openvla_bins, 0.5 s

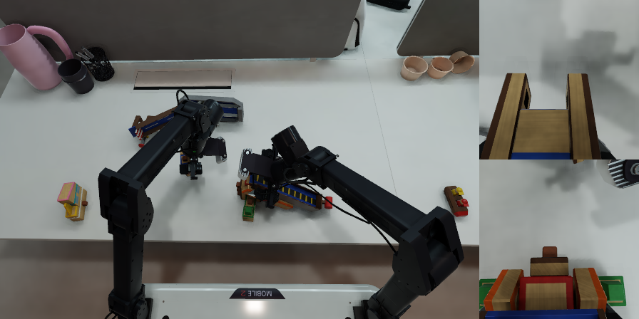R 40 61 810, -58 28 76, 15 -88 44, 67. L -157 2 879, -30 38 87, 11 92 -37, 63. Camera 865, -4 -46 -89

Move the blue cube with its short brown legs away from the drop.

128 128 128 128 128 128 77 123 139 140 116 125 143 64
